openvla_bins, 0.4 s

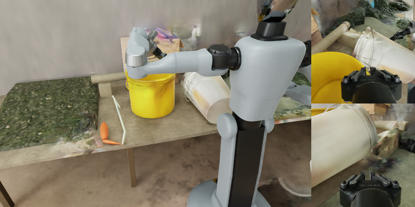R 638 -80 1525, -75 7 66, 59 -38 71, 14. L 96 -264 1336, 64 36 68, 60 32 -74, 13. Camera 809, -1 -86 -51

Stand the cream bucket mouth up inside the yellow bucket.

121 131 137 132 119 121 20 142 120 137 122 138 139 21
